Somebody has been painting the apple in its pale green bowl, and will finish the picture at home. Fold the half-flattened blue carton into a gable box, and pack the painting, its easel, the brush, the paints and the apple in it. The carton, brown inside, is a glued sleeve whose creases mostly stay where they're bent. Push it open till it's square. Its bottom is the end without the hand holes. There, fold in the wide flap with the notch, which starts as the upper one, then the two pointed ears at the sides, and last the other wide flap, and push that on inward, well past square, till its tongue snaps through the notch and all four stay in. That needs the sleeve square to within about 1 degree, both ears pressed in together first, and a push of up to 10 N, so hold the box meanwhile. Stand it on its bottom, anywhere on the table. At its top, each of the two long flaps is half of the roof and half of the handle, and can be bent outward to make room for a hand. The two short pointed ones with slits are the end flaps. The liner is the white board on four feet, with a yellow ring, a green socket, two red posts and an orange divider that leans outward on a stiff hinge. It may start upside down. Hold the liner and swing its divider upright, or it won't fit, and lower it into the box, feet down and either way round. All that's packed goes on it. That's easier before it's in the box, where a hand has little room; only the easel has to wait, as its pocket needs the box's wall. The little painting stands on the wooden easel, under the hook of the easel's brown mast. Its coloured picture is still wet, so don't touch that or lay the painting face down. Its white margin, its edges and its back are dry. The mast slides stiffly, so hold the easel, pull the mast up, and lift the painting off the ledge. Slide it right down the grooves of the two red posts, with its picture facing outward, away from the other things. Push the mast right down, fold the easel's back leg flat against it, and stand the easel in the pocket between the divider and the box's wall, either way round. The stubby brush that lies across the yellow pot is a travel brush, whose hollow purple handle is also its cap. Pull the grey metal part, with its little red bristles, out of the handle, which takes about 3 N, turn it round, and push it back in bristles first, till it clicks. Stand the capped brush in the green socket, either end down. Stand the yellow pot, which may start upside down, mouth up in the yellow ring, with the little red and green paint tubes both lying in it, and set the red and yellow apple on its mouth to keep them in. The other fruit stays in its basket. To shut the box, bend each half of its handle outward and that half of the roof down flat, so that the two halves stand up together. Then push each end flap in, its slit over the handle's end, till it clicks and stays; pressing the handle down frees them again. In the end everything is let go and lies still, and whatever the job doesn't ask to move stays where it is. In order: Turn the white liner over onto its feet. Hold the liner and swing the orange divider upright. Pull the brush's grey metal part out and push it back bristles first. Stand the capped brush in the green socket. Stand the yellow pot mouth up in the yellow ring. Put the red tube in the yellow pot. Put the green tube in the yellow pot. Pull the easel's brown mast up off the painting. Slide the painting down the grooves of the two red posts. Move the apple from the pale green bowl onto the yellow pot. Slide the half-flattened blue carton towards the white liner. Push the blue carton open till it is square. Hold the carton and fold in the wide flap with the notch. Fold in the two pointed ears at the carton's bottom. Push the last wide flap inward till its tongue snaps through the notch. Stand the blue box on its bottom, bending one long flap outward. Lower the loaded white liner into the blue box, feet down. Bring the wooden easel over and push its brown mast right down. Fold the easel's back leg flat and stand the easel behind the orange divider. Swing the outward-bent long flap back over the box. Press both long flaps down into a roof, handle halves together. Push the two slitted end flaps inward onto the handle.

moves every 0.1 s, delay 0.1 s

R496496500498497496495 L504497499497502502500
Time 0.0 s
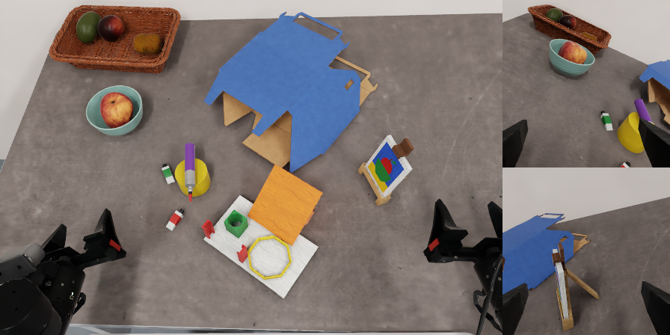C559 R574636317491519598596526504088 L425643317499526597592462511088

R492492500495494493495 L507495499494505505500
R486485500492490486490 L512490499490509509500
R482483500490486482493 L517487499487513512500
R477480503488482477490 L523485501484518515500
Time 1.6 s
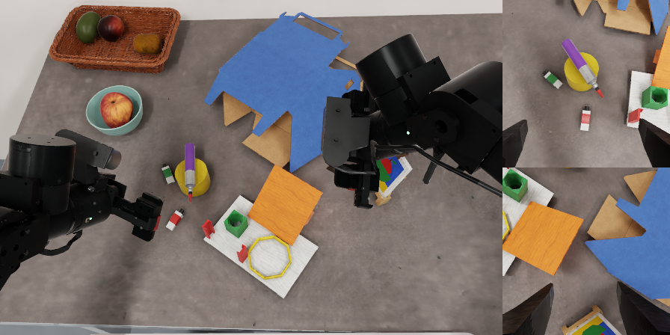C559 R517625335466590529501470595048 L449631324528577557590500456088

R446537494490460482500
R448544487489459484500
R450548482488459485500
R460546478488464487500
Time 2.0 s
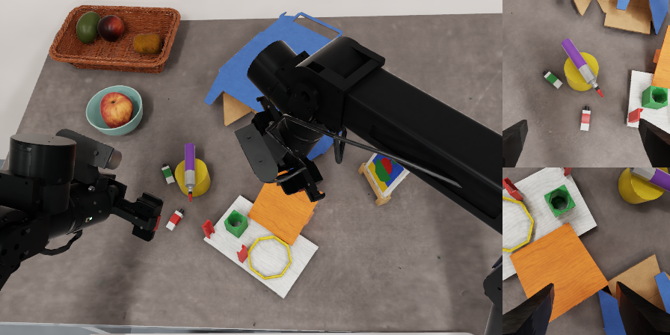C559 R495640333478597504448485584048 L449631324528577557590500456088

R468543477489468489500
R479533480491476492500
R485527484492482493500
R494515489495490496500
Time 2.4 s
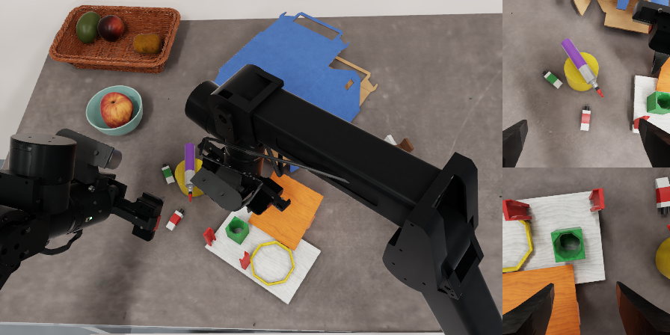C559 R484653327489599490423498563048 L449631324528577557590500456088

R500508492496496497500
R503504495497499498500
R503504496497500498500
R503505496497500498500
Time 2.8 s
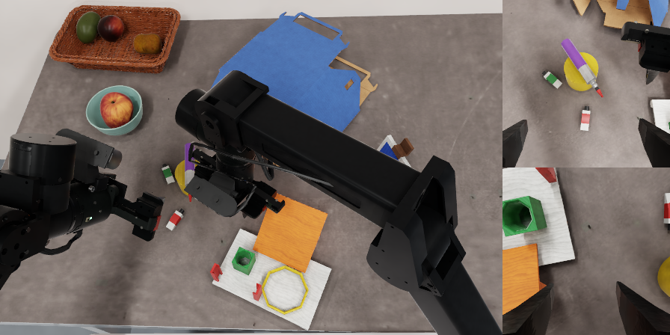C559 R483654326490599489420499560048 L449631324528577557590500456088

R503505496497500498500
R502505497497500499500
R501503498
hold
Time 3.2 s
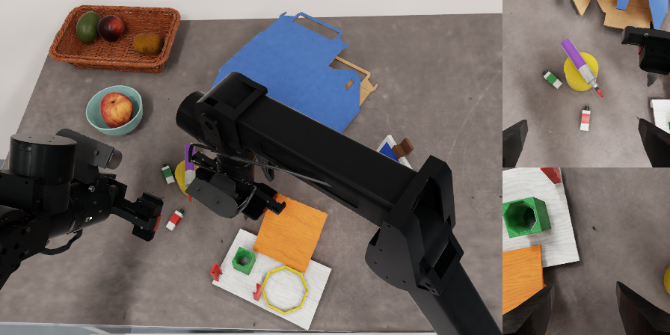C559 R484655325492599487420501560048 L449631324528577557590500456088

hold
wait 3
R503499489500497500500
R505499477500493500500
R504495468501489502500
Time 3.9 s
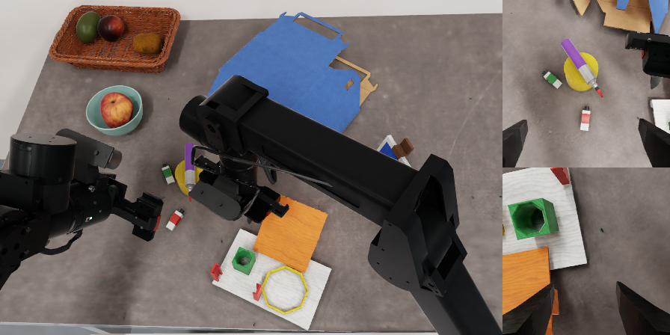C559 R486656321494599484419505558048 L449631324528577557590500456088

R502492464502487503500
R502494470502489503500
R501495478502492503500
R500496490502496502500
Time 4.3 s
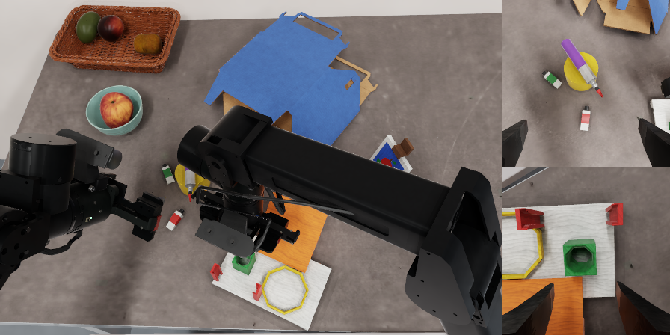C559 R488654308494599484411502546048 L449631324528577557590500456088

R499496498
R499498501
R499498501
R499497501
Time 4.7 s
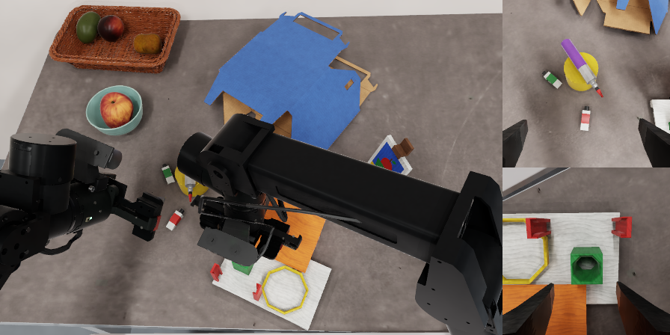C559 R488654307494599484411502545048 L449631324528577557590500456088

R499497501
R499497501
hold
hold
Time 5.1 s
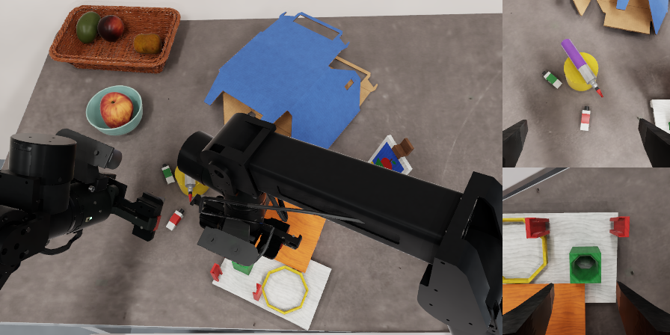C559 R487654307493599485411501545048 L449631324528577557590500456088

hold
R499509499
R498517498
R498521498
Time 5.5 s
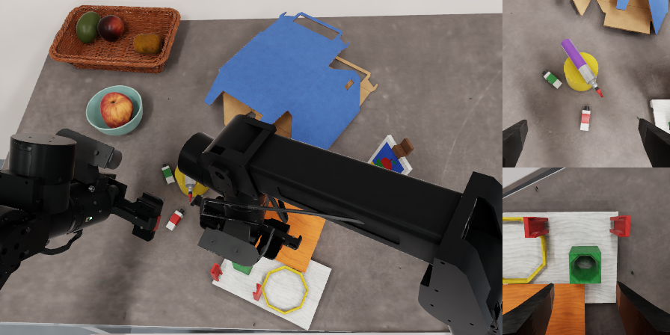C559 R487656307493599485410501544048 L449631324528577557590500456088

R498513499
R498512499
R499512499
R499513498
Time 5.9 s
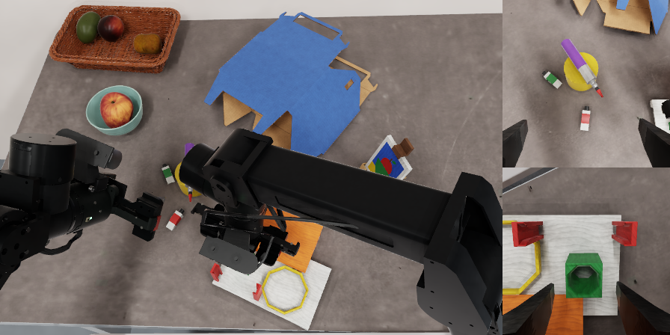C559 R487660306493599486410500544048 L449631324528577557590500456088

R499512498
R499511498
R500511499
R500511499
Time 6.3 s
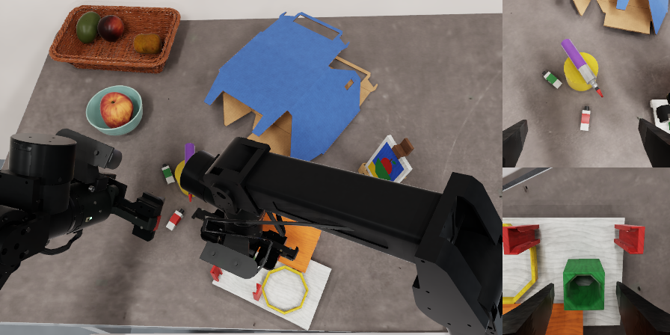C559 R486663306493599486410500544048 L449631324528577557590500456088

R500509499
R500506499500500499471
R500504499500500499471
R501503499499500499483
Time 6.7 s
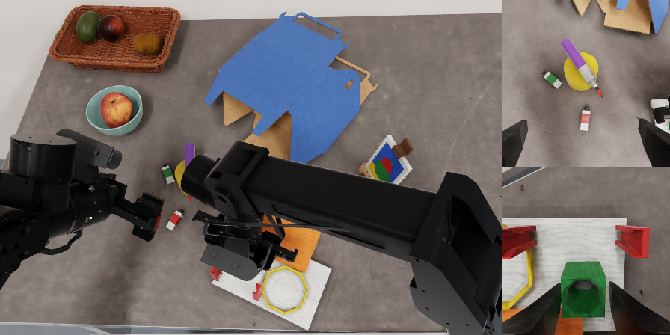C559 R486665306493599486410499544030 L449631324528577557590500456088

R501503499499500499489
R501504499499500499489
R501503499499500500489
R501503499
R500503499
R500503499
R500502499
R500502499
R500502499
R500502499
R500502499
R500502499
R500502498
R500502499
R500502499
R500502498
R501498513500502499490
R503494527500503499490
R504490540501504499490
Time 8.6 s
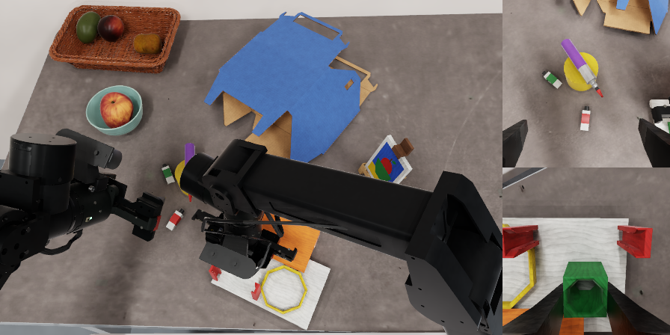C559 R485665309493598484411501545030 L449631324528577557590500456088

R506491531502503499490
R508488513502509497490
R507485503501515496490
R507484503502521496490
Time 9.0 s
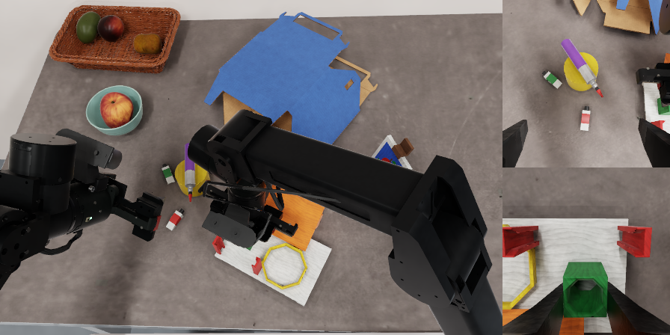C559 R488664317495599486416503554030 L449631324528577557590500456088

R508482502503523497490
R509484501503524497490
R508486500502524497490
R507487501503524497490
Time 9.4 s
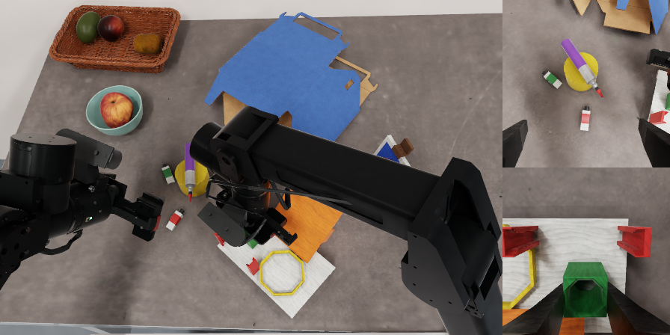C559 R490660317496599488434506575030 L449631324528577557590500456088

R507487500503523498490
R508487500503523498490
R507488501503524499490
R507489501504524499490
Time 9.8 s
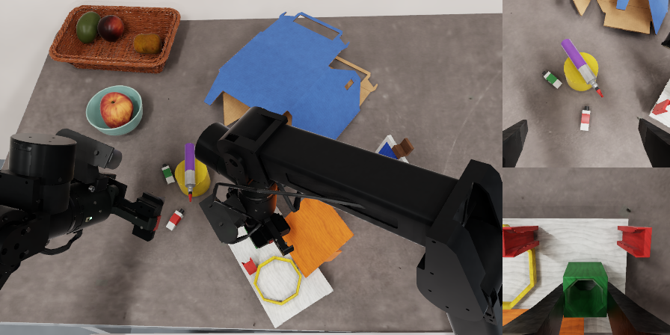C559 R494659316497600491458507590030 L449631324528577557590500456088

R506489501504524499490
R506489501504523499490
R506489501504523499490
R507489501504524499490
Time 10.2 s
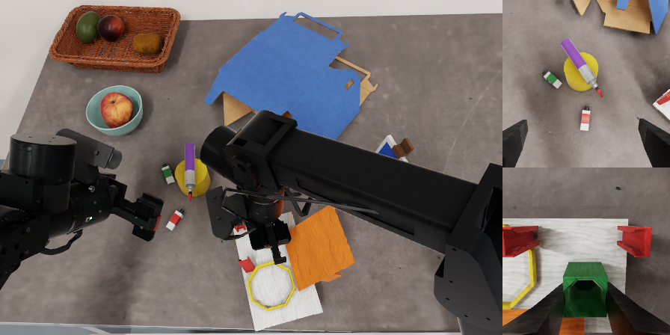C559 R497658315499600493485506599030 L449631324528577557590500456088

R506490501505524500490
R506491502505524500490
R506491502505524501490
R506491502504524501490
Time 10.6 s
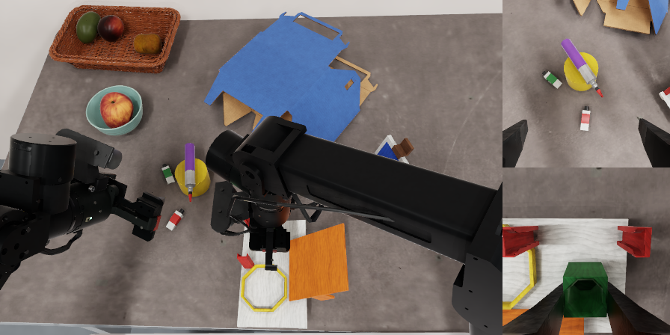C559 R500657314500600497513503599030 L449631324528577557590500456088

R506491502505524501490
R507492502505524501490
R507492502505524501490
R506493502505523501490
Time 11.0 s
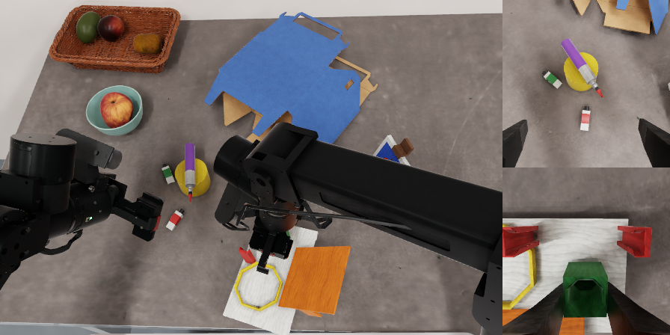C559 R504657313500600499541501591030 L449631324528577557590500456088

R506493503506523502490
R506493503506524502490
R505493503506524502490
R506494503506524502490
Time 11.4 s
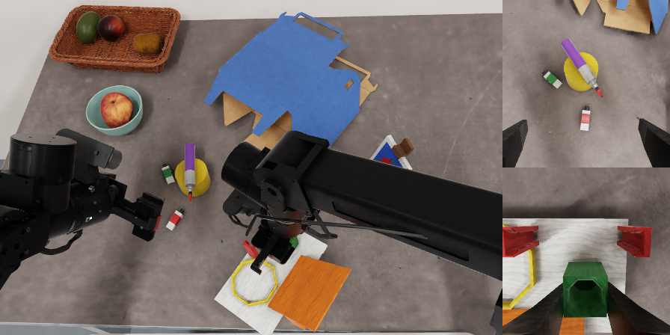C559 R507657312501600502564498577030 L449631324528577557590500456088

R506495503506524502490
R506495504506524503490
R506496504506524503490
R506496504506524503490
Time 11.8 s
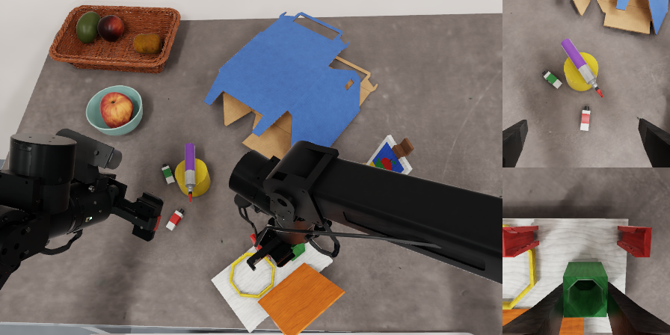C559 R510659311501600504583497556030 L449631324528577557590500456088

R506496504507524503490
R506496504507524503490
R507497505507524504490
R507498505507523504490
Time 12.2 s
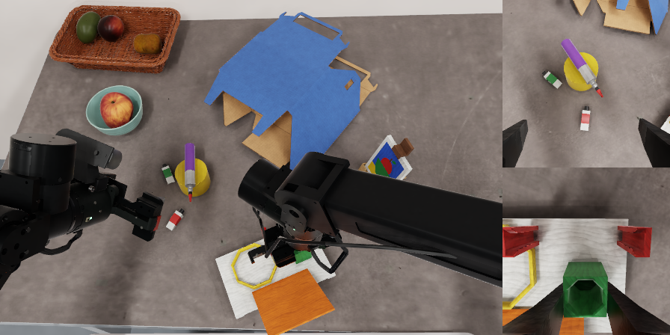C559 R514661309501600507595497530030 L449631324528577557590500456088

R506499505507523504490
R506499506508524504490
R506499506507523504490
R503496507507516503490
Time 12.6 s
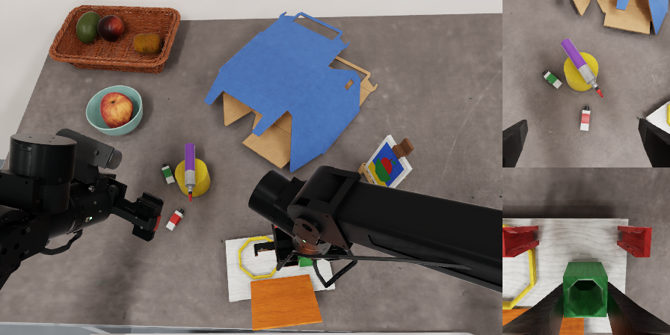C559 R517663308501600510600499504030 L449631324528577557590500456088

R501497508506508501490
R501499509505504500490
R501499508505502500490
R501501508505502500490
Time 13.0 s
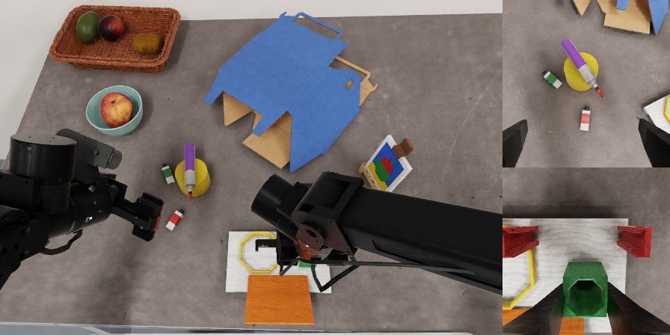C559 R517664307500599511600500498030 L449631324528577557590500456088

R501504508505502500490
R501505509504502500490
R501503510504501500515
R501501510504501500515
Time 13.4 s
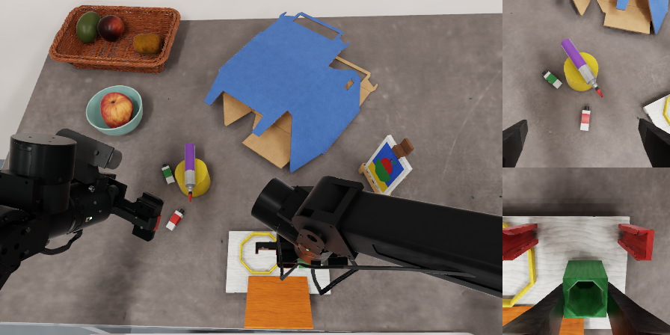C559 R517666307500599512600500497033 L449631324528577557590500456088

R501499509504501499511
R500494508504501500500
R500493508504501500500
R500494506503500500500
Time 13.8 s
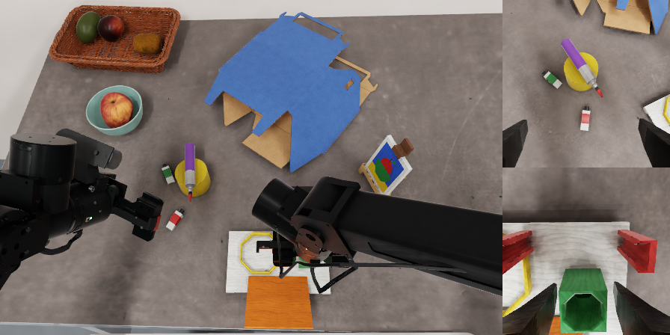C559 R517667309501599513600500496043 L449631324528577557590500456088

R500496504
R501498502
hold
hold
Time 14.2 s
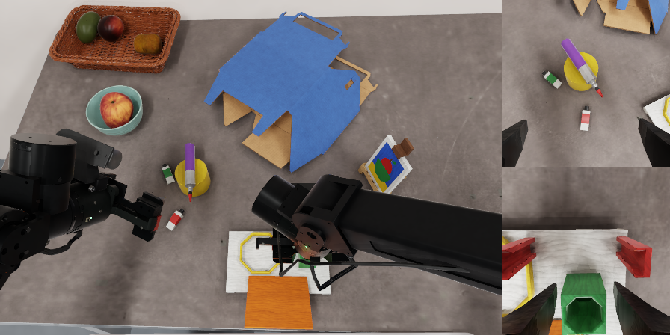C559 R517666310500599515600500496043 L449631324528577557590500456088

hold
hold
R500492498 L506501494500505501487
R500484497 L512503489501509503487
R500476495498500500500 L522507479502516505478
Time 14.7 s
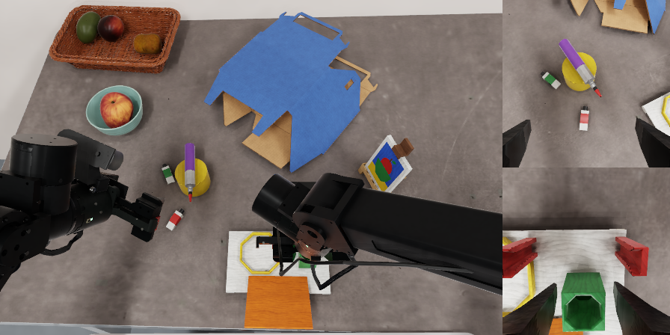C559 R517663310500599515600501497043 L452631322530577556587501451076

R501472494496500499500 L527511472503520507485
R502482497487500498500 L534513466505525508478
R502493500479499498500 L538513463506528509485
R503500501474499499500 L542513461508530509479
